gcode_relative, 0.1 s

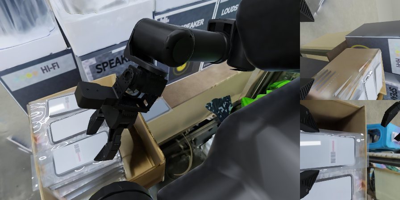R 300 238 283, 5 61 -79, 100 -8 1, 79. L 265 548 254, 71 -42 -57, -49 -87 4, 108. Camera 15 210 778, 55 -29 -78, -50 -87 -2

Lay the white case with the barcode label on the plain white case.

T1 G91 G1 X0.1 Y0.1 Z-0.7 A0.0 B0.3 C0.1 S107.8
